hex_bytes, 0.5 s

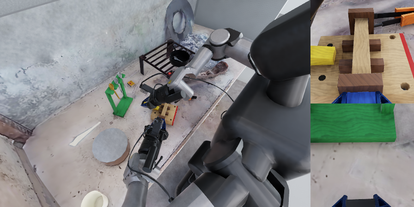R -70 683 477, -66 72 21, 31 0 95, 24. L 30 676 355, 29 32 90, 95 0 -31, 26. Camera 750, 0 82 57, 100 0 0

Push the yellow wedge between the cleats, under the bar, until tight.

7F680F803800800800FFF8098078078168067FE9B1
